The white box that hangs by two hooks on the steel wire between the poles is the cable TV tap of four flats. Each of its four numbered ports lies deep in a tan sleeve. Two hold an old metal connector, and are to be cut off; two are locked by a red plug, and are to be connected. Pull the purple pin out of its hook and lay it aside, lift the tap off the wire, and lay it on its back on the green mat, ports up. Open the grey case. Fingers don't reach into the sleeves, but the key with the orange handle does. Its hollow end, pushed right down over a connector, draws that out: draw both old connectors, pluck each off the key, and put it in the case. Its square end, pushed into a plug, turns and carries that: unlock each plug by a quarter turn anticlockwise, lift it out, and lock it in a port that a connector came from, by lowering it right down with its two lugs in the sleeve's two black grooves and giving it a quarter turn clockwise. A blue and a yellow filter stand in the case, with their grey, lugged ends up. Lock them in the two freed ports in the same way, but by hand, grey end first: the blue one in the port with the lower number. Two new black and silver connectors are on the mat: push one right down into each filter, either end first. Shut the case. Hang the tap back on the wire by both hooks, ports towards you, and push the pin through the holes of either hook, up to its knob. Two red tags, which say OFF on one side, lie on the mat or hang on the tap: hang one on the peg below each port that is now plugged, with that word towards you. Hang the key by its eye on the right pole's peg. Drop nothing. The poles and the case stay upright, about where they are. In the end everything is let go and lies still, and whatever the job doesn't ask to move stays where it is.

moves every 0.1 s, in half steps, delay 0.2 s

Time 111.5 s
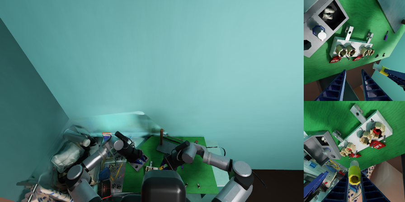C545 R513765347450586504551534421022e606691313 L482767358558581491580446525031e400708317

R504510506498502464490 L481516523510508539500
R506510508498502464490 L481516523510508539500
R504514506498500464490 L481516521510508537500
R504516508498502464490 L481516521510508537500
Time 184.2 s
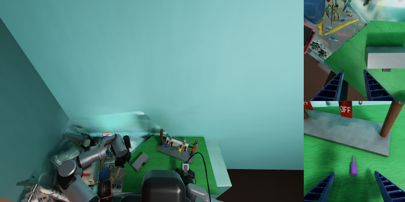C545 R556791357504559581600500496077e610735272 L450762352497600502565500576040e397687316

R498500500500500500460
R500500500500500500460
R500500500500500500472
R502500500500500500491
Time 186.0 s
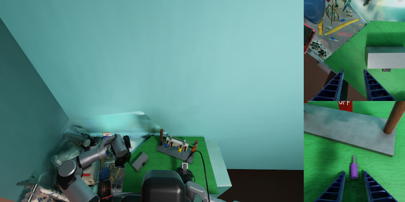C545 R556796360504562579600500496037e609737274 L450762352497600502565500576040e397687316

R498500504
hold
hold
hold
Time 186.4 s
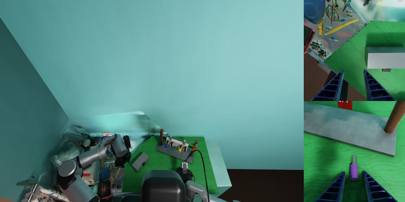C545 R556796360503562578600500496037e609737275 L450762352497600502565500576040e397687316

hold
R500500500500500500464
R500500500500500500464
R500500500500500500478
R500500500500500500489
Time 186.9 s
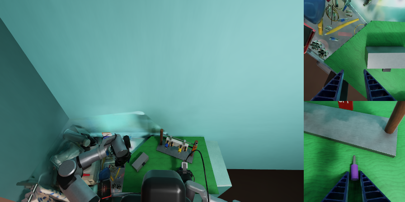C545 R556796360503562578600500496012e609737275 L450762352497600502565500576040e397687316

R500500500500500500489
R500500500500500500489
R500470500
R500440500
R496422506500500508490
R494422506495500516490
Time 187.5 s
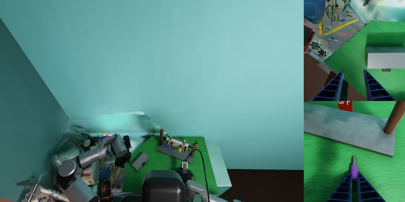C545 R556793360504563578600499496012e610735276 L450762352497600502565500576040e397687316

R495420510493500526490
R493418512490502532490
R493418514490506534490e530438502
R491418516492508534490e524444497
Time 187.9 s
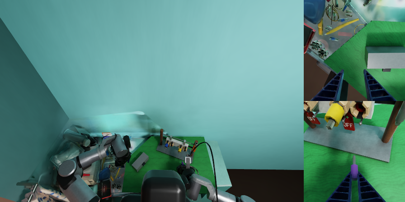C545 R555779360495568573599514495012e616725279 L450762352497600502565500576040e397687316

R495424516496512534490
R495428516498514532490
R495442520502518530490
R497448526506522528490
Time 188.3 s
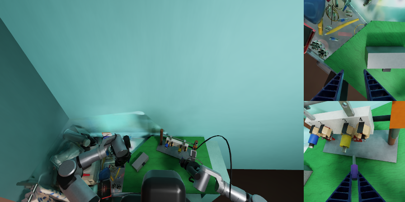C545 R553763363482569570592538486012e620715279 L450762352497600502565500576040e397687316

R498462528508524528490
R498468534513524527490
R498480534517524523490e473568489
R498486534519526521490e465580486
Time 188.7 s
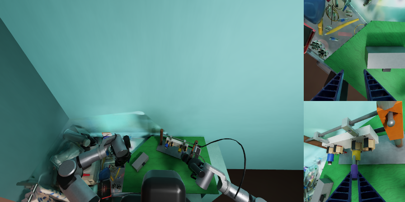C545 R553753370480560578576559474012e619718277 L450762352497600502565500576040e397687316

R495496524519526519490
R489500517521522517490
R484506503523520517490
R482508495525520517490
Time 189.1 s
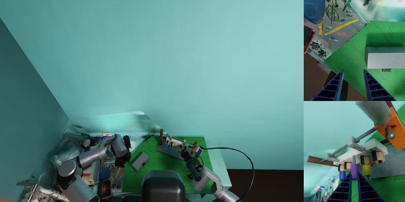C545 R553750376488545588564572472012e612732274 L450762352497600502565500576040e397687316

R483512477523520517490
R492512466521518513490
R493512474510510509490
R500510496
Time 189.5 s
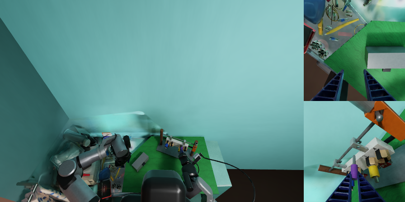C545 R551750375498526597551583478012e599747263 L450762352497600502565500576040e397687316

R509500513504502502490
R513500517e494504500
R511502513
R511500513502502500490
